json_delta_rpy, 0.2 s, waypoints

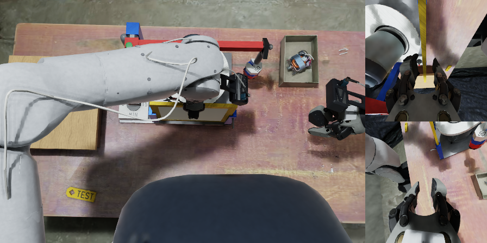R 330 -288 244, -12 76 -64, 89 -20 -41, 30. L 376 1 231, -5 1 -100, -100 -1 5, 33. Camera 188 23 1067, 17 0 -98, 3 -100 0

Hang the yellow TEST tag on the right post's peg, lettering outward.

{"right": {"position": {"x": 0.2, "y": 0.0, "z": 0.1}, "rotation": {"roll": 0.1, "pitch": 0.1, "yaw": 0.0}}, "left": {"position": {"x": -4.1, "y": 11.3, "z": 35.7}, "rotation": {"roll": -0.2, "pitch": -0.6, "yaw": 5.9}, "grip": 0.38}}
